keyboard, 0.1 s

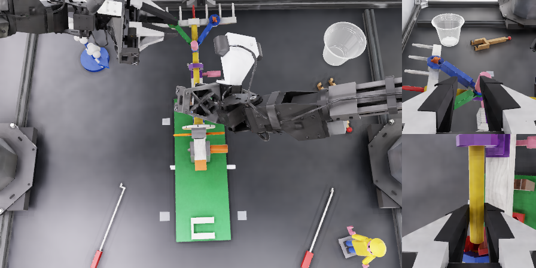R -15 667 274, -49 74 47, 87 48 15, 12. L -64 588 383, 98 21 1, 1 -1 -100, 21. Camera 800, -1 96 29, 100 1 0

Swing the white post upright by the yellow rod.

R> r5 s7 i4 x12
